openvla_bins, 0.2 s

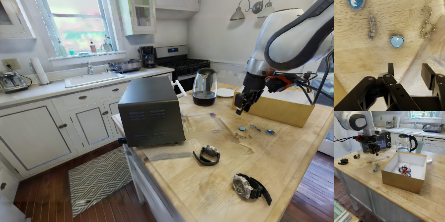R 328 -2 574, -1 81 59, -89 26 -38, 45. Camera 382, -6 -88 -47

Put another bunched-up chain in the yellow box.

118 145 118 127 136 135 130
